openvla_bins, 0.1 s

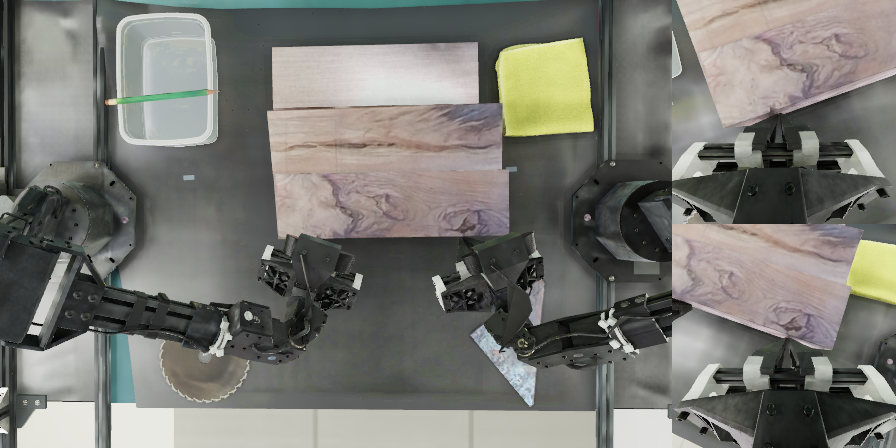R 200 30 771, -20 -58 79, 94 -35 -2, 0. L -26 33 799, 19 -59 78, 95 31 1, 0. Camera 857, -2 1 -100

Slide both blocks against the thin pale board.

128 125 128 129 128 129 0 128 126 128 128 128 128 0
